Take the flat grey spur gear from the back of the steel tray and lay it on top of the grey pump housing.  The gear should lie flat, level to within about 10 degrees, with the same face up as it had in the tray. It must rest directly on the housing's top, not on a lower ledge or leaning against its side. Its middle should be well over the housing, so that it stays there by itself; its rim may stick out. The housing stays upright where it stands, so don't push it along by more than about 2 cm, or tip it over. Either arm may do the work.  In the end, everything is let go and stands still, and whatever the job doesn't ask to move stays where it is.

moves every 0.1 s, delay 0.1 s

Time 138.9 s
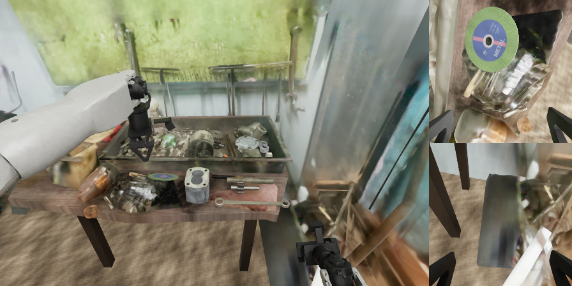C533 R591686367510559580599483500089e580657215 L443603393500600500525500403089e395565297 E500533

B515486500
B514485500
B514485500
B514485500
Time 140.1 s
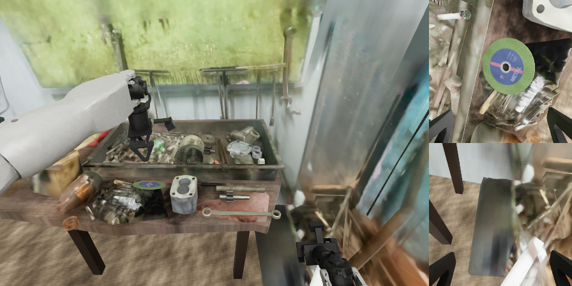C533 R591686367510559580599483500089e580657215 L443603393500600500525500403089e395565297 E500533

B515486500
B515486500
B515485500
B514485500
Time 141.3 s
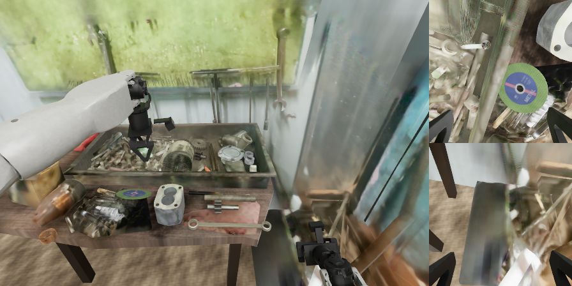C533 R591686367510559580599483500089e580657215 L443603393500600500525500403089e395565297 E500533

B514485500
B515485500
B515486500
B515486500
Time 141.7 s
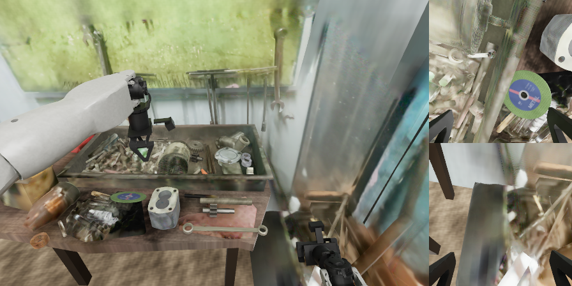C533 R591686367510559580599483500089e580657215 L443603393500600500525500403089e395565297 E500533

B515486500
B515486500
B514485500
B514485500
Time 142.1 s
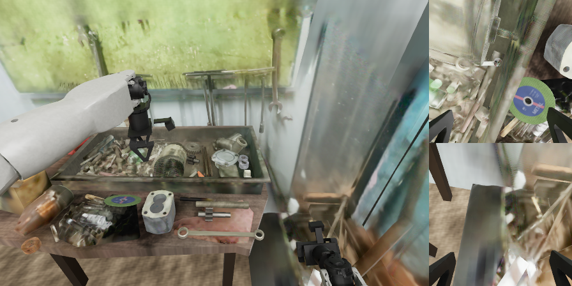C533 R591686367510559580599483500089e580657215 L443603393500600500525500403089e395565297 E500533

B514485500
B515485500
B515486500
B515486500
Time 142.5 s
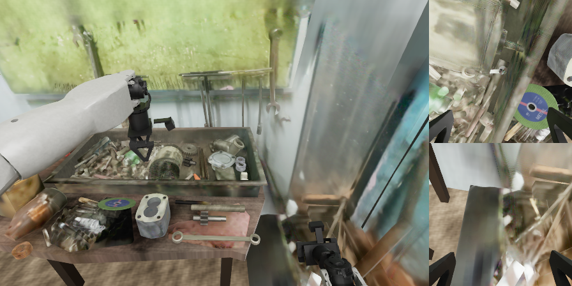C533 R591686367510559580599483500089e580657215 L443603393500600500525500403089e395565297 E500533

B515486500
B514486500
B514485500
B514485500
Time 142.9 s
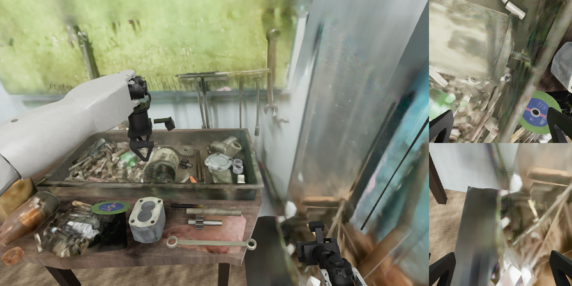C533 R591686367510559580599483500089e580657215 L443603393500600500525500403089e395565297 E500533

B515485500
B515485500
B515486500
B515486500
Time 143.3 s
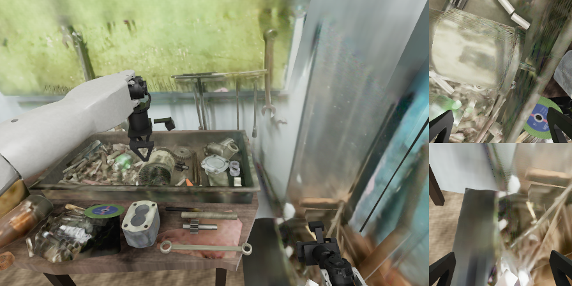C533 R591686367510559580599483500089e580657215 L443603393500600500525500403089e395565297 E500533

B515486500
B514485500
B514485500
B514485500
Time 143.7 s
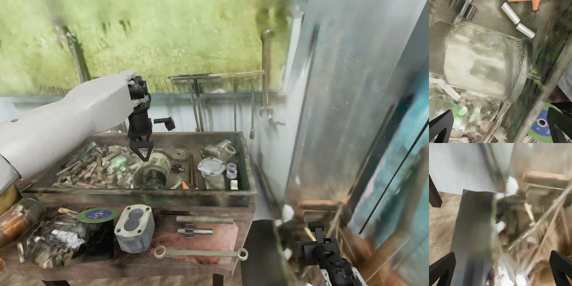C533 R591686367510559580599483500089e580657215 L443603393500600500525500403089e395565297 E500533

B515486500
B515486500
B515486500
B515485500
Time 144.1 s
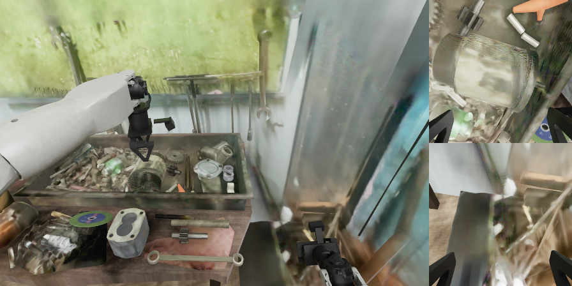C533 R591686367510559580599483500089e580657215 L443603393500600500525500403089e395565297 E500533

B515485500
B514485500
B514486500
B514486500
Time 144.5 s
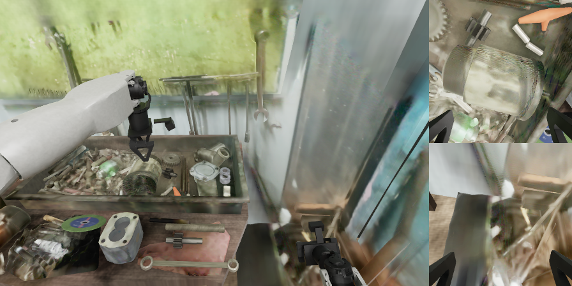C533 R591686367510559580599483500089e580657215 L443603393500600500525500403089e395565297 E500533

B515486500
B515486500
B515485500
B515485500
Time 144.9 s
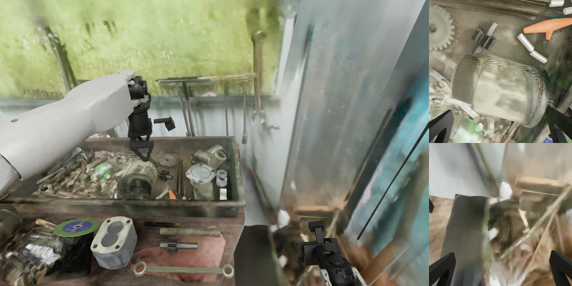C533 R591686367510559580599483500089e580657215 L443603393500600500525500403089e395565297 E500533

B514485500
B514485500
B514486500
B515486500
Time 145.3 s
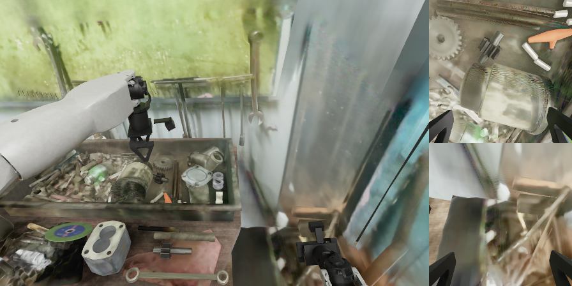C533 R591686367510559580599483500089e580657215 L443603393500600500525500403089e395565297 E500533

B515486500
B515485500
B515485500
B515485500
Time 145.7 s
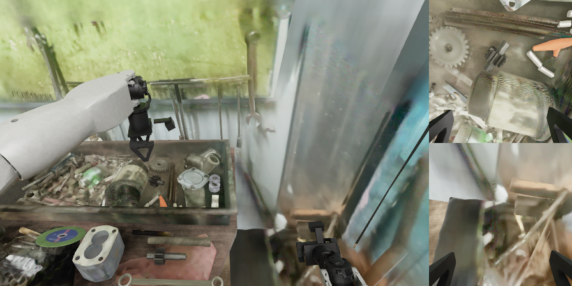C533 R591686367510559580599483500089e580657215 L443603393500600500525500403089e395565297 E500533

B515485500
B514486500
B511489500
B507493500
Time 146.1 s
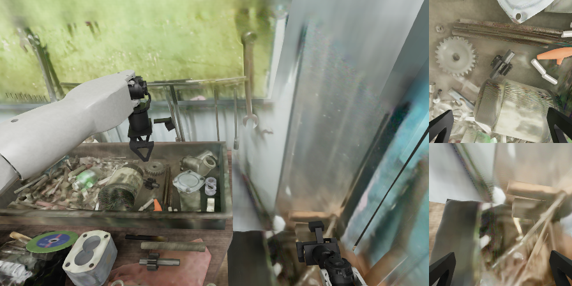C533 R591686367510559580599483500089e579657215 L443603393500600500525500403089e395565297 E500533

B504496500
hold
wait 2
L499502502
L499502504500499499500
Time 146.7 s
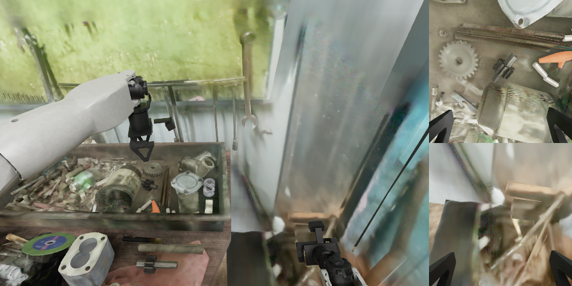C533 R591686367510559580599483500089e580657215 L443603393500600500525500403089e396565298 E500533

L498504510500497499500
L498506514501495499500e506488506
L499509520501493498500e509488509
L497506523501491498500
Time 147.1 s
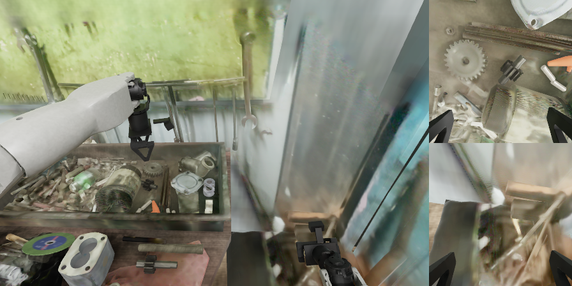C533 R591686367510559580599483500089e580657215 L442607397501600499530499405089e398564299 E500533

L496509531502489499500
L497521529501488499500
L500532524500489500500e524507514
L502542516498491500500e523510512
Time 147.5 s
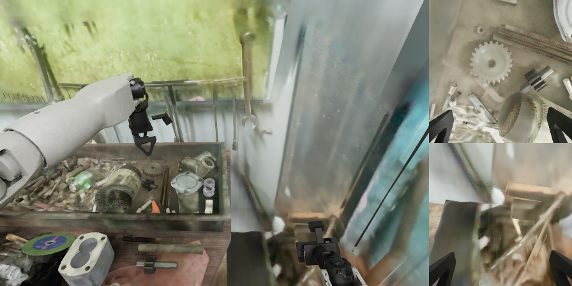C533 R591686367510559580599483500089e580657215 L439611409503600503545502410089e405564304 E500533

L501537510498493501500
L502528509499494501500
L502524504498496501500
L502521502499497501500
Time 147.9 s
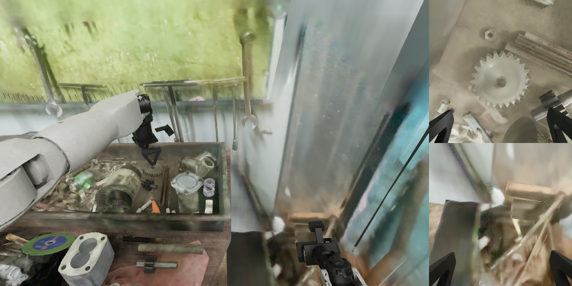C533 R591686367510559580599483500089e580657215 L438624412501600501553500415089e411568307 E500533

L502516500
L501513499
L501506500
L502503500e501497501
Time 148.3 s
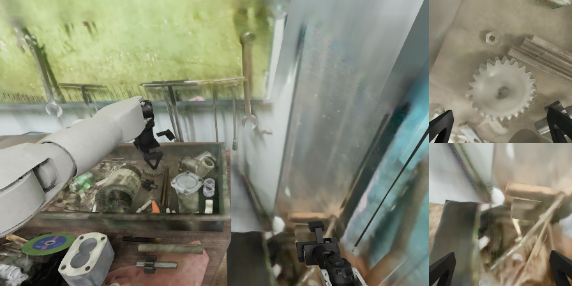C533 R591686367510559580599483500089e580657215 L438629413500600500555500416089e413570307 E500533

L503502500
hold
L500497502
L501498502
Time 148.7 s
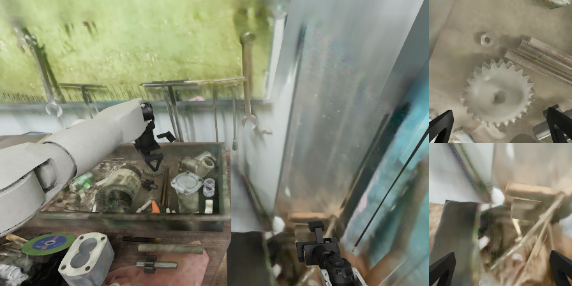C533 R591686367510559580599483500089e580657215 L439631412501600499555499416089e413570307 E500533

hold
hold
hold
hold
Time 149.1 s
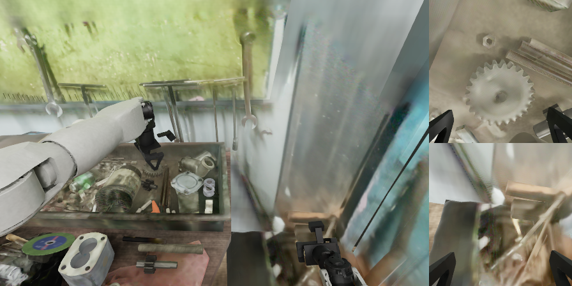C533 R591686367510559580599483500089e580657215 L439630413501600500555499416089e413569308 E500533

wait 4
L501503500
L501506500
L502509500
L501511499
L501511498
L501512498
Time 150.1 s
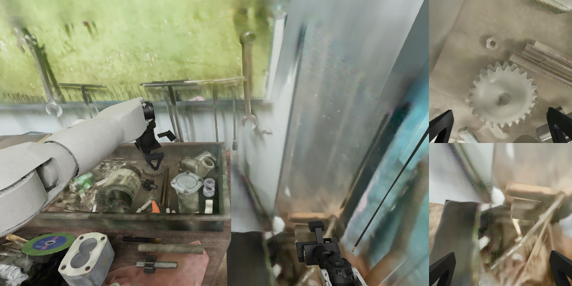C533 R591686367510559580599483500089e580657215 L439631413500600501555501416089e414570308 E500533

L501511499
L501510499
L501510498
L501512498e501501500
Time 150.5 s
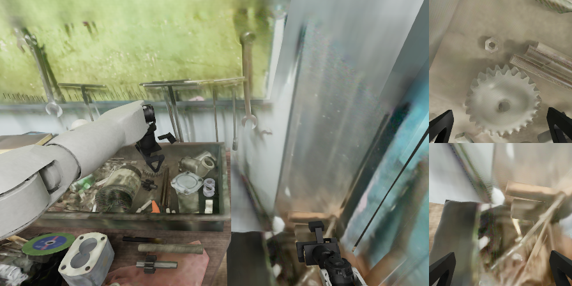C533 R591686367510559580599483500089e580657215 L439633413500600500555501417089e414571308 E500533

L501511498e501501501
L500509499
L500507500
L500507500
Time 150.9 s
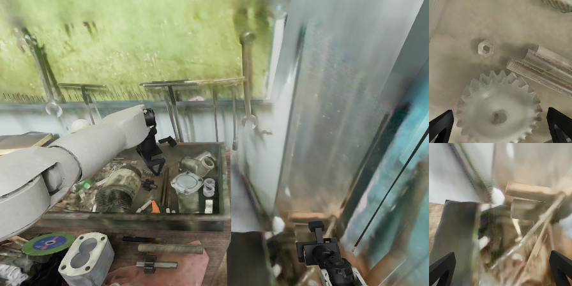C533 R591686367510559580599483500089e580657215 L440636413500600500555500417089e415571308 E500533

L500509499
L501511498
L501510498
L501507498
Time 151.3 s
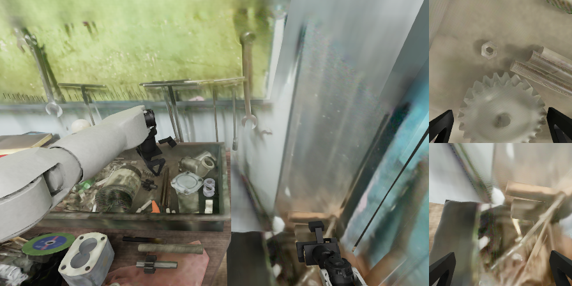C533 R591686367510559580599483500089e580657215 L439638413500600500555500417089e415572308 E500533

L501504499499500500460
L501503499499500500460
L500503500500500500460
L501503499500500500460
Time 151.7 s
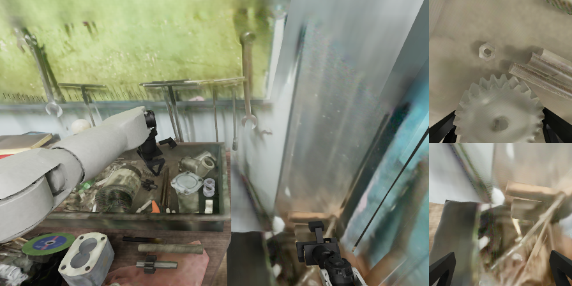C533 R591686367510559580599483500089e580657215 L440638413500600500556499417076e416572308 E500533

L500503499500500500460
L499503499
L499503499
L500503500
L500503500
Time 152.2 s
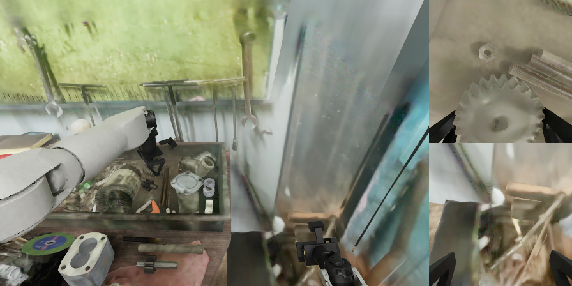C533 R591686367510559580599483500089e580657215 L440638413500600500555500417076e416572308 E500533

L500503499
L499503499
L499502499
L500502500
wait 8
L500498500
L501495500
L501487501
L502478501
L502466502
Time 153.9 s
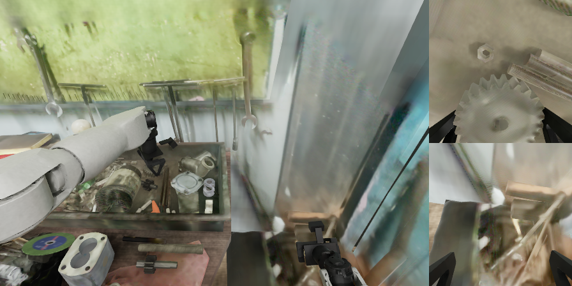C533 R591686367510559580599483500089e580657215 L440638412500600499555499417076e415572308 E500533

L500453505
L499438504503503499490
L498431499503506498490
L493435482502509497490
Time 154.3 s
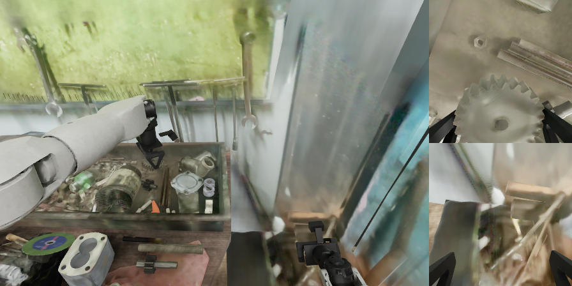C533 R591686367510559580599483500089e580657215 L441625410500600497552497415076e412565307 E500533

L488442468502510496490
L483457451501509496490
L479468443501508497490
L479477435501508497490e439487449
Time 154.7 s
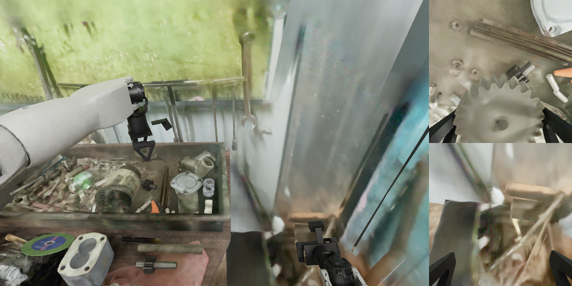C533 R591686367510559580599483500089e580657215 L439610398504600497541496409076e397557299 E500533

L481480429501508497490e441489444
L482482425501508497490e443492440
L481484422502508497490e446495435
L480489418501508496490e448499431
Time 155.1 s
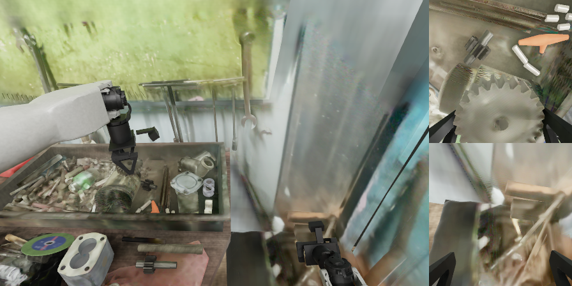C533 R591686367510559580599483500089e580657215 L434607377506600495532494405076e380555284 E500533

L480493415501508496490e451502427
L480497412501509496490e455505424
L481500410501510496490e458506420
L482503413501510496490e464508421
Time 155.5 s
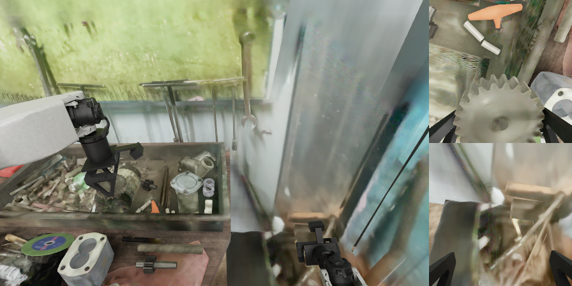C533 R591686367510559580599483500089e580657215 L429607355508599494524492403076e367555266 E500533

L484506415501511496490e468508421
L486510424500511496490e475508428
L488512434500511496490e481507436
L491515451500507497490e487506451
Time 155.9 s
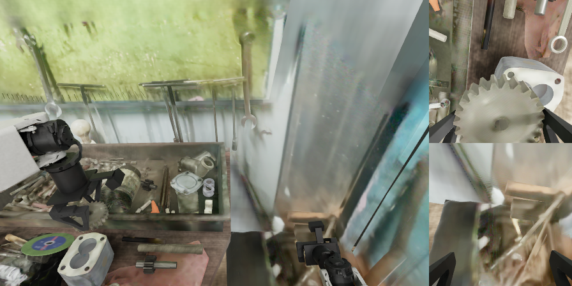C533 R591686367510559580599483500089e580657215 L425610332511599493512491401076e358557246 E500533

L494516469501503499490e492505468
L497511487
L500505499
L501499502
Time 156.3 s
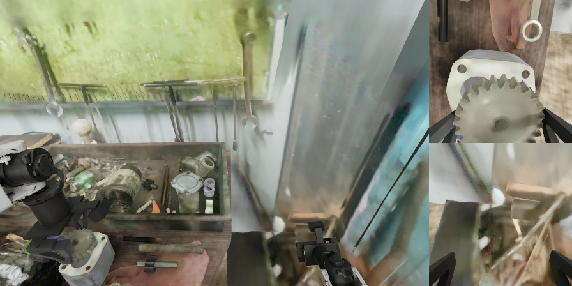C533 R591686367510559580599483500089e580657215 L422617320512599492508491401076e355559234 E500533

L501497502
L501496502
L501496502
L501496502
L501497501
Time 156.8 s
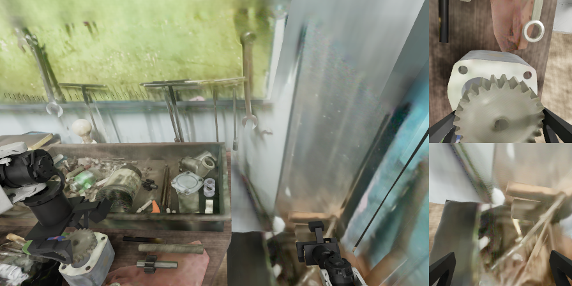C533 R591686367510559580599483500089e580657215 L422617320512599493508492401076e355559234 E500533

L501498501
hold
hold
hold
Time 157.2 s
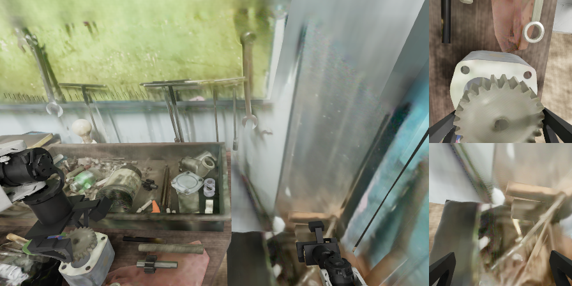C533 R591686367510559580599483500089e580657215 L422616321513599493508492401076e355559234 E500533

hold
L500503501
L501506502
L501509503
L502511502
L501511500
L500511500
L500511501
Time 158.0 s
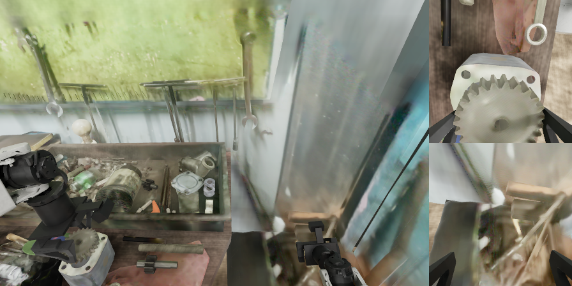C533 R591686367510559580599483500089e580657215 L423618321513599494507493401076e355559235 E500533

L501511500
L501511499
L501512500
L500510500
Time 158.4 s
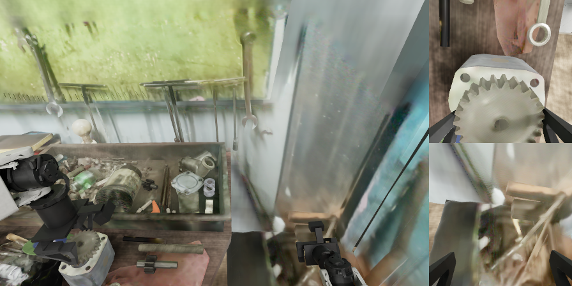C533 R591686367510559580599483500089e580657215 L423620321513599494507493401076e356560235 E500533

L500510499
L500509500
L500511499
L500511499
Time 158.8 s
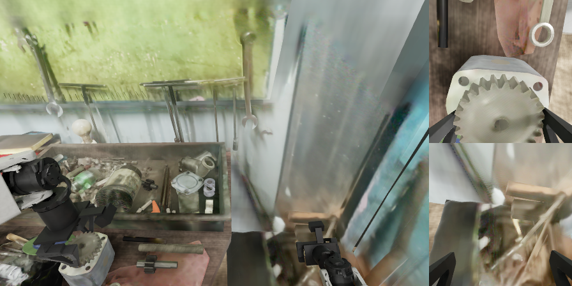C533 R591686367510559580599483500089e580657215 L423622321513599494507493401076e356560236 E500533

L500511499
L500512500
L500512500
L500510500
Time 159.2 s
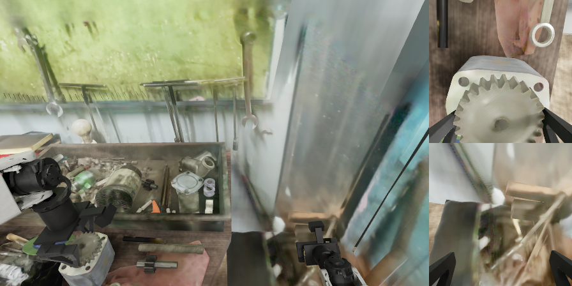C533 R591686367510559580599483500089e580657215 L423622322513599493507492401076e356560236 E500533

L500500500
hold
L500503499
L499504500
L499504499499500500515
L499504499499500500515
L499504499500500500514
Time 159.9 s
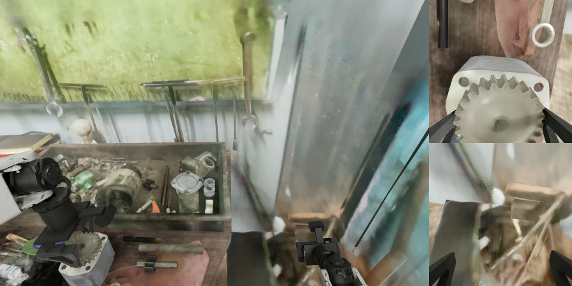C533 R591686367510559580599483500089e580657215 L423622321513599493507492401082e356560236 E500533

L500504500
L499505499
L499504499
L500503499
L500498500
L500493500
L500482500
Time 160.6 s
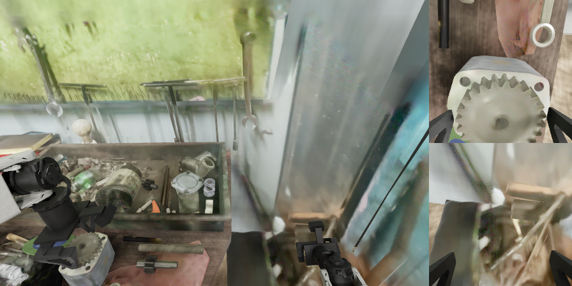C533 R591686367510559580599483500089e580657215 L423622322513599493507492401089e356560236 E500533

L500471501
L500465502
L499466502
L498476501
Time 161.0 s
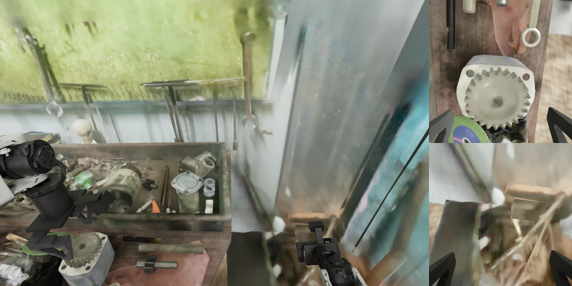C533 R591686367510559580599483500089e580657215 L424611321514599492506491401089e356558236 E500533

L499485501
L499494500
hold
hold
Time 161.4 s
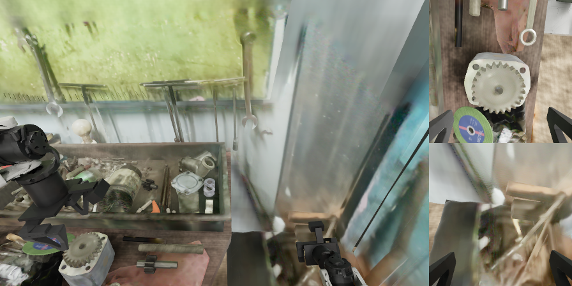C533 R591686367510559580599483500089e580657215 L424605322514599493506493400089e356557236 E500533

L498501499
hold
hold
hold
hold
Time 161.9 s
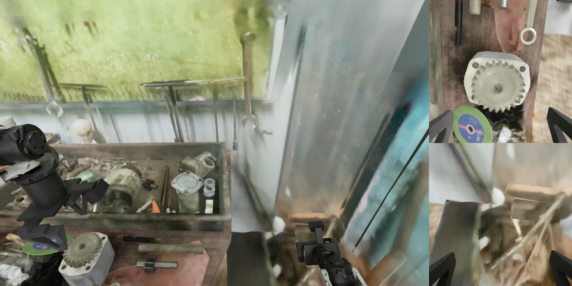C533 R591686367510559580599483500089e580657215 L423605322514599494507493401089e355557236 E500533

hold
hold
hold
hold
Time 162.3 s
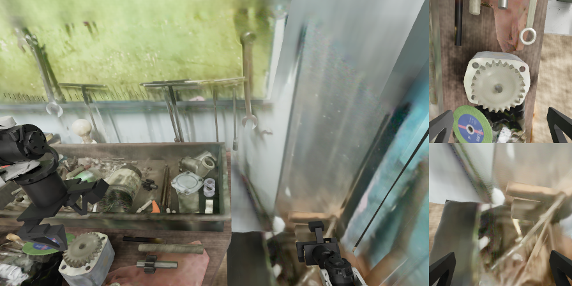C533 R591686367510559580599483500089e580657215 L423605322514599494507493401089e355557236 E500533

hold
hold
hold
hold
